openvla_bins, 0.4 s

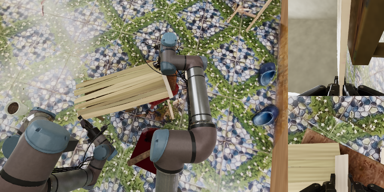R 123 -192 1009, 0 27 96, 96 -26 7, 25. L -402 139 936, -70 -69 20, 0 27 96, 7. Camera 959, 0 -27 -96

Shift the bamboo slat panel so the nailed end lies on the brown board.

125 124 130 129 128 126 1 129 128 129 128 128 127 0
